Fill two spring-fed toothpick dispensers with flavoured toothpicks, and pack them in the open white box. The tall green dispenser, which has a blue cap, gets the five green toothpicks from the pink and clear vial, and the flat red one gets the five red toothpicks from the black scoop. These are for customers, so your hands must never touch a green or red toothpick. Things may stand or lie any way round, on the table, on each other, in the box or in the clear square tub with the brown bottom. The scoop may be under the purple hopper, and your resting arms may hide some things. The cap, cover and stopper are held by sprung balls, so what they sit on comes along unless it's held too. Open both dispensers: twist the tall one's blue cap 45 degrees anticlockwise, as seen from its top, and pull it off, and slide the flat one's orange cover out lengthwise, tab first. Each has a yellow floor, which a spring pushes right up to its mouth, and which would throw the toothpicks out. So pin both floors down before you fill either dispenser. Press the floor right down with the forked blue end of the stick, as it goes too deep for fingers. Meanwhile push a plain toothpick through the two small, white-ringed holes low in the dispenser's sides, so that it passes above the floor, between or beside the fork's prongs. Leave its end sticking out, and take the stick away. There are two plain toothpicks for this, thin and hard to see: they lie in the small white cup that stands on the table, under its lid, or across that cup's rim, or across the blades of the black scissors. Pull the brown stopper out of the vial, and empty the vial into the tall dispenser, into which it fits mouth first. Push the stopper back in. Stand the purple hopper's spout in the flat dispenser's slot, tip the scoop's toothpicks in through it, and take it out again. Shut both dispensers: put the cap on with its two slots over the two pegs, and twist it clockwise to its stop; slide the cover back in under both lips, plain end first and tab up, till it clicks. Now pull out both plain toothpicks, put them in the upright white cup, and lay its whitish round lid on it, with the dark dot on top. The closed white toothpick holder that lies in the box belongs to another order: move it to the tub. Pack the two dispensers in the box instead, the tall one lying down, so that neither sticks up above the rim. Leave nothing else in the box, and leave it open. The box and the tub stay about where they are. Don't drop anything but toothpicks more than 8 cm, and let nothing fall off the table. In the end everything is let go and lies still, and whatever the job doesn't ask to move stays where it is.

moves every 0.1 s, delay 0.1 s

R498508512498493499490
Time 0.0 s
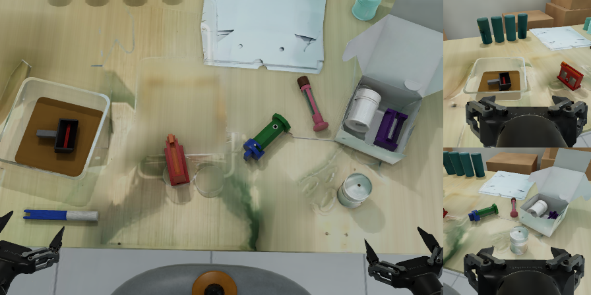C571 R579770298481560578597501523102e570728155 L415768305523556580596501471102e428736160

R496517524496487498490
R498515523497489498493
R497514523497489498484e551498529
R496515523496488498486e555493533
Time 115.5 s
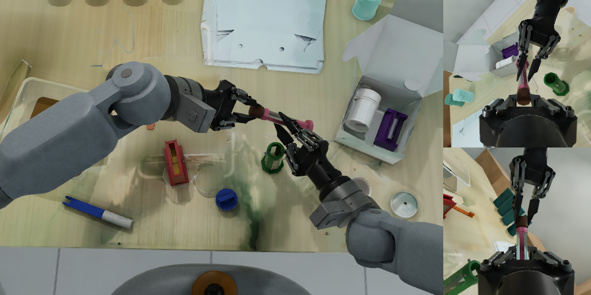C571 R527767355448517583545422544020e625696256 L518762355566573519461555426025e393712291

R505503502 L496499504
R506503502 L497499504
R506503502 L497499503
R506503502 L497499503
R506503502 L497499504
R506503502 L497499504
R506503502 L497499504
R505503502 L497499504
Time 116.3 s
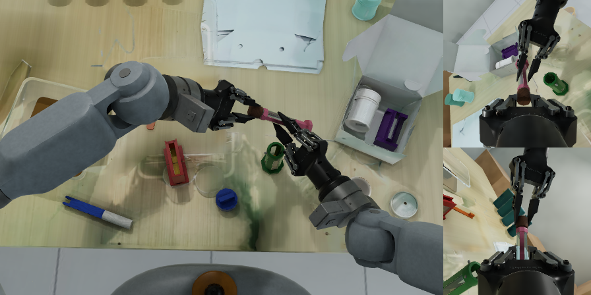C571 R527767355448517584545422544020e625696256 L518761355566572519461555426025e393712290

R504502501 L497500503
R502501501
R502501500
hold
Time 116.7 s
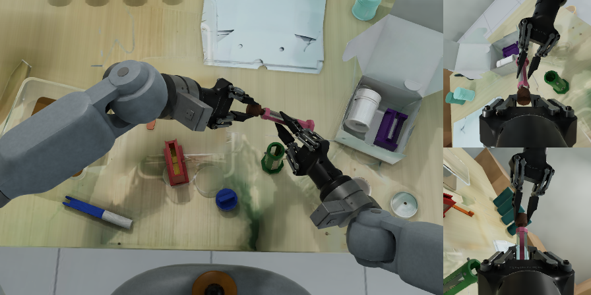C571 R528767356448517584545422544020e625695256 L517761356566572520462555426025e393711290

R501501500
R501501500
hold
L501500500500500501490
L502500499
L504500499
L504501498
L504501498
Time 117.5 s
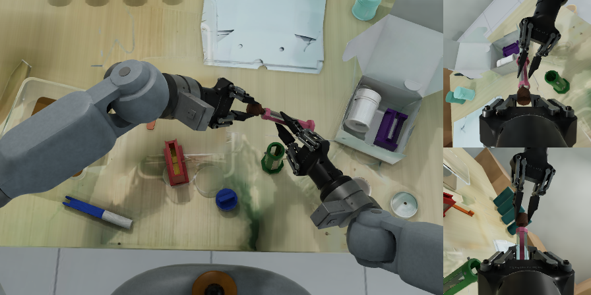C571 R528767355448518584544422544020e625695256 L518761356565573520462555426025e393711291

L504501499
L506502498
L506503498
L507503499
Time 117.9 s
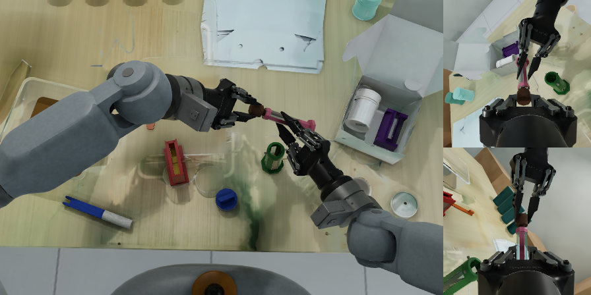C571 R528767356449518584545422544020e625695256 L519762356565573520461555426025e394712291

L506503499
L505502499
L502501499
hold
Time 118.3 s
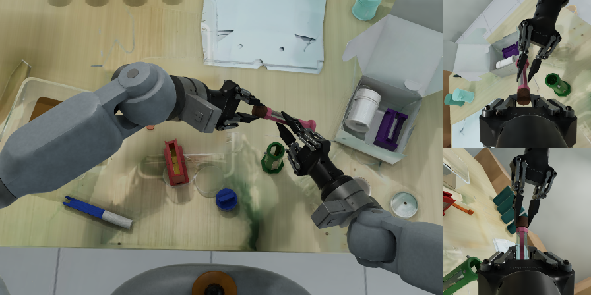C571 R528767356449518584544422544020e625696256 L520762356565573520461555426025e395712292

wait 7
R503507504493505502490 L501501500500500501516
R507514509487510505490 L501501500500500501516
R510515511487511505490 L492487496500501500514
R510513511489510504490 L480476494
R509512508491508503490 L478473496
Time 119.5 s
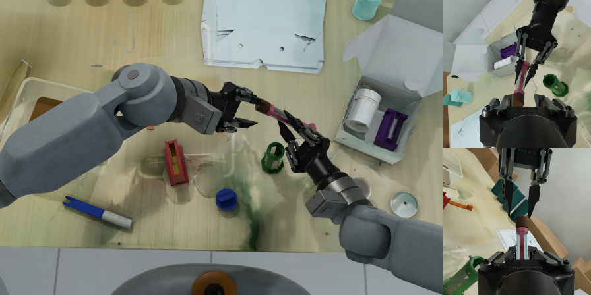C571 R531773359458530586556434550020e624696258 L517760354565574519460554426039e393710291

R509511508490508503490 L484470497
R511514508489510503490 L486466495
R509510508491508503490e498506501 L488467498
R509511510490509504490e498507501 L493481500e495499496
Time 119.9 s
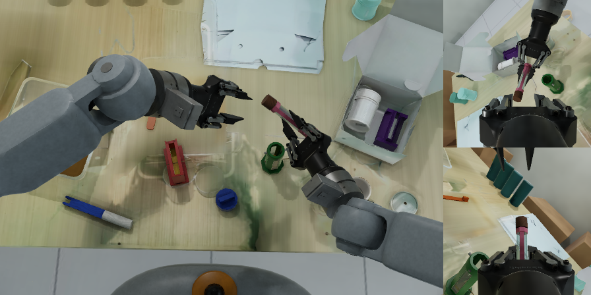C571 R533778362467541585566446552020e623697260 L511747353565574520460555426040e388707289

R514517511486512505490 L497494500e499504497
R513518513485513505490
R514517514486513504490
R514515514486513504490
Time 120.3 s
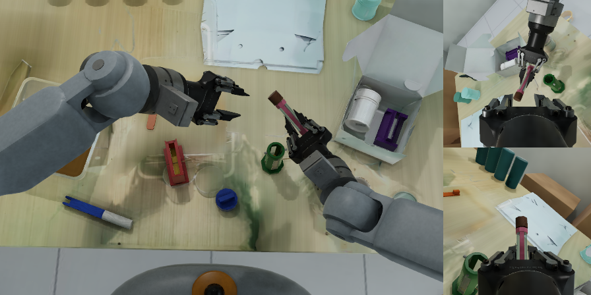C571 R537786365477558578579464550020e621700262 L511747353565574520461555426040e388706288

R515515515486513505490
R515514516487513505490
R516515516486513505490e492509509
R516515515486513505490e491508510
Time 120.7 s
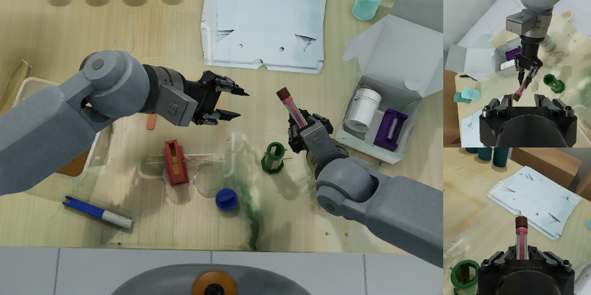C571 R541792369484572568589481541020e618702267 L511747353565574520460555426040e388706288

R516517515486513505490
R517519513485513504490
R517516516485513504490
R516514515488512504490
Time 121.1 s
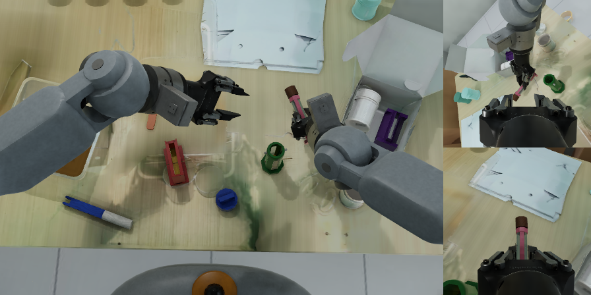C571 R544799372488583554595494530020e614704272 L511747353565574520460555426040e388706288

R514512513491510503490
R513513509492508502490e491492515
R510508506495505501490e494488513
R510506506
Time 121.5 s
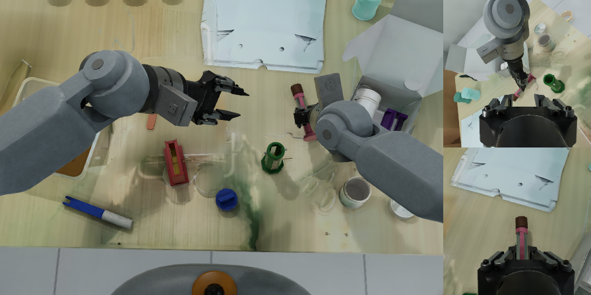C571 R547804375489588547598501521020e610703277 L511747353565574520460555426040e387706288

R507507503
R505509500
R505510499e498493505
R505510498e497491507
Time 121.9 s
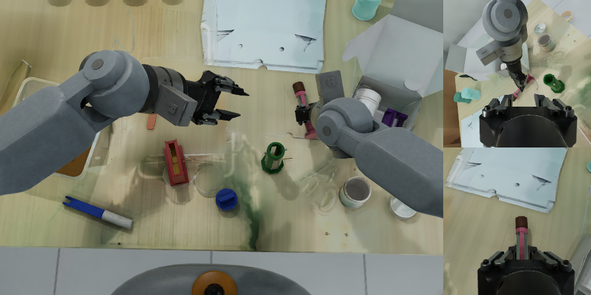C571 R546806376489588547598502520020e609702279 L511747353565574520460555426040e387706288

R507507501
R507506502
R506505501499501499516
R505503500499501500516
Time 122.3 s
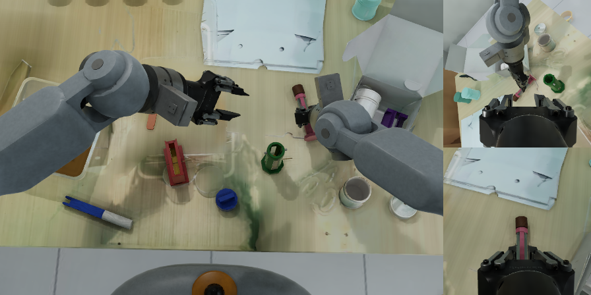C571 R547808376489588547598501521020e608700280 L511747353565574520460555426040e387706288

R505503499499501500514
R506503499499501499505
R507503499
R506502499
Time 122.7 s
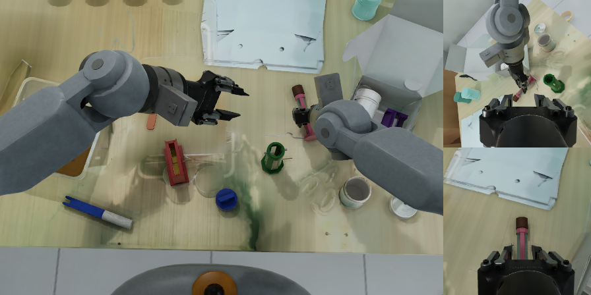C571 R547808376489588547598501521034e608700280 L511747353565574520460555426040e387706288

R505502499
R505502499
R505502500
R505502500
R504502500
R503502500
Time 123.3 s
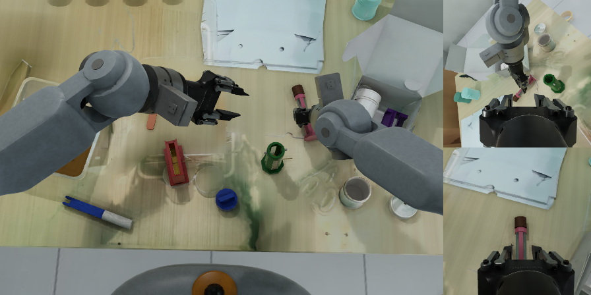C571 R548807375490588546598500520034e611698278 L511747353565574520460555426040e387706288

R503502500
R504501500
R504501499
R504502499
R504501499
R503501499
R503501499
R503502500
R507480488500501500500
R511459477500502500500
R517447474501506500494
R521448474501509500494
R526463479501510500495
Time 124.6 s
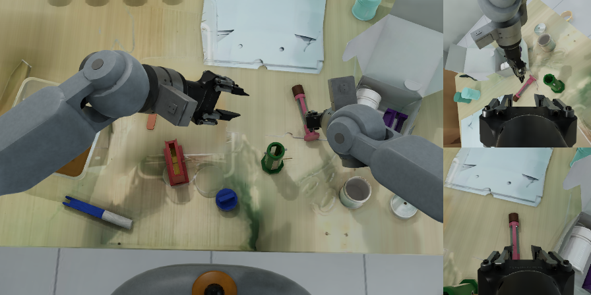C571 R556790365495588547599500510030e618693270 L511747353565574520460555426040e387706288

R530475486502511500500
R532483488501512500500
R522489492500509500500
R524491495501509500492
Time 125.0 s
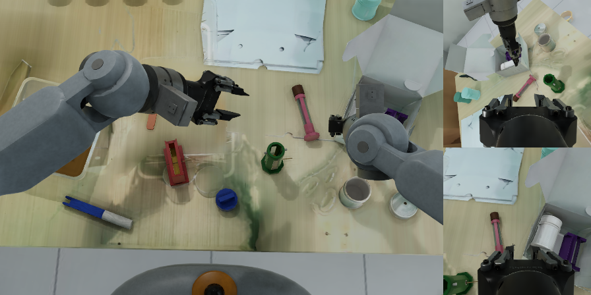C571 R566783360502588548600500496028e624690261 L511747353565574520460555426040e387706288

R531492494501512500492
R540492492501514500494
R538496494501514500500
R540501496500514500500
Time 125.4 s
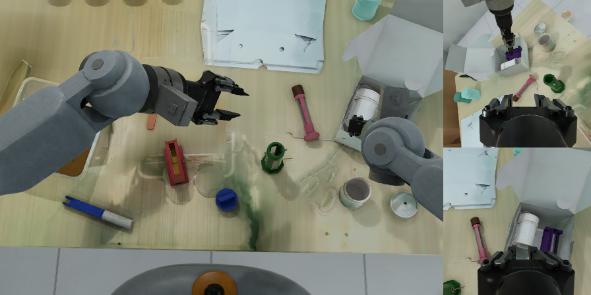C571 R578781358510587548598500480021e626688257 L511747353565574520460555426040e387706288

R537504497500513500500
R527504498500509499500
R517510501500506499500
R514514504500505500500
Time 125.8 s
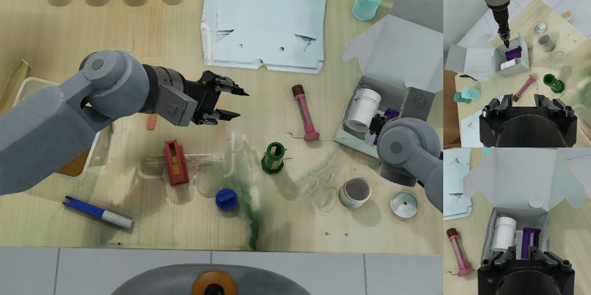C571 R588782358516586548595500468021e627688254 L511747353565574520460555426040e387706288

R515516504499505500500
R514514503499504500500
R510512502499503500500
R509510501
